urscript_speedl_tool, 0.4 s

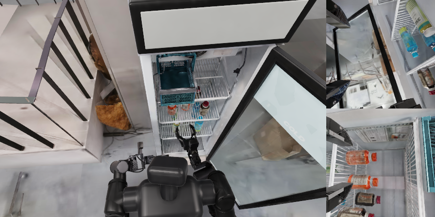R 104 1094 525, -22 9 97, 97 2 22, 78. L -2 1261 375, 91 32 25, 38 -89 -25, 106. Camera 1480, -2 86 52, 100 3 0

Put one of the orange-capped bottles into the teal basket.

speedl(in_tool([0.019, -0.042, 0.192, 0.03, -0.05, -0.03]), a=5) # right
rq_move(87) # right
speedl(in_tool([0.000, 0.000, 0.000, 0.00, 0.00, 0.00]), a=5) # left
rq_move(0) # left
